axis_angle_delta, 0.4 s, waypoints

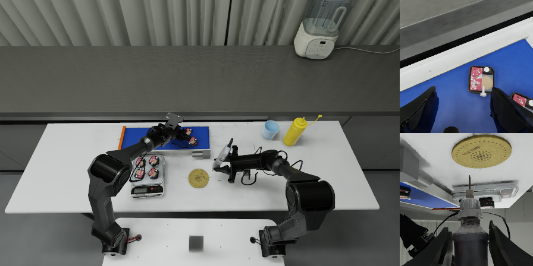R 264 -90 129, 16 84 -52, -98 18 0, 33. L 458 80 106, 66 -25 -71, -42 -91 -7, 49. Camera -133 -25 933, 57 1 -82, 1 -100 0

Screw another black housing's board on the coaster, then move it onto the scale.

right position: 0.0 0.0 0.0; rotation: 0.13 -0.11 0.98 0.1; gripper: 0.8
left position: 2.0 -2.3 1.2; rotation: -0.40 -0.26 -0.88 2.4; gripper: 5.1
